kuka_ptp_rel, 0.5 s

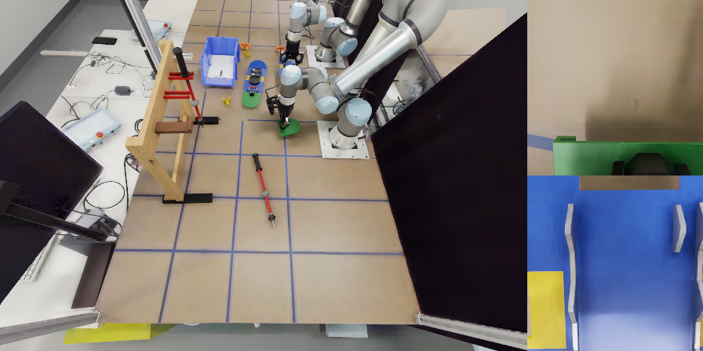R joints 111 -99 137 -130 -87 113, 275 -105 92, 0 7 -100, -100 2 0, 69. L joints -74 -78 -143 -48 90 5, 332 331 67, 0 -1 -100, 21 -98 1, 30. Camera 453 1085 914, -2 -47 -88, -100 -1 3

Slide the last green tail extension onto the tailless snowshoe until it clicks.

R: PTP_REL {A1 -0.10, A2 -0.29, A3 -0.67, A4 0.96, A5 0.00, A6 -0.10}
R: GRIP(29.8)
L: GRIP(0.0)
